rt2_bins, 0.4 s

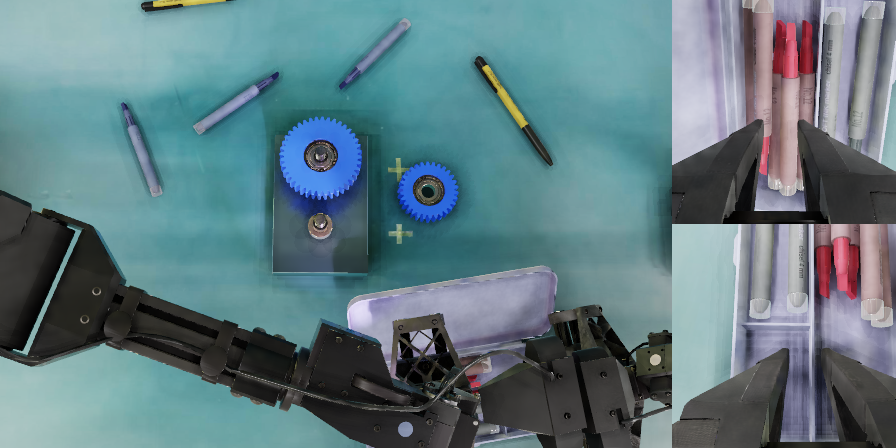R -173 -204 16, -13 67 -73, 98 19 -1, 16. L -167 -105 51, 12 -17 -98, -98 -17 -9, 16. Camera -160 5 804, 21 -2 -98, 0 -100 2

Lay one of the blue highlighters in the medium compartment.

0 128 128 128 128 128 128 191 157 132 173 120 128 147 191
